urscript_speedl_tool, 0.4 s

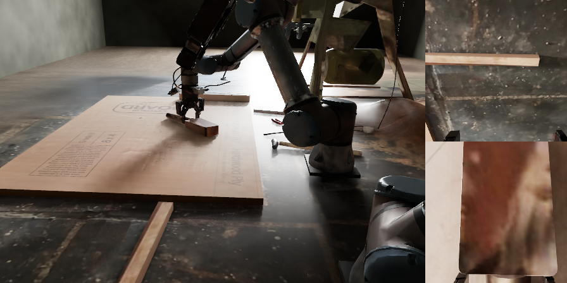R -99 486 1606, 0 100 0, -79 0 -61, 70. L -35 73 541, -50 86 9, -13 2 -99, 88. Camera 536, 0 34 94, 100 -1 0

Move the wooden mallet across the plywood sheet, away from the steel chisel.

speedl(in_tool([0.000, -0.001, 0.001, 0.00, 0.00, -0.01]), a=5) # right
rq_move(167) # right
speedl(in_tool([0.000, 0.000, 0.000, 0.00, 0.00, 0.00]), a=5) # left
rq_move(0) # left
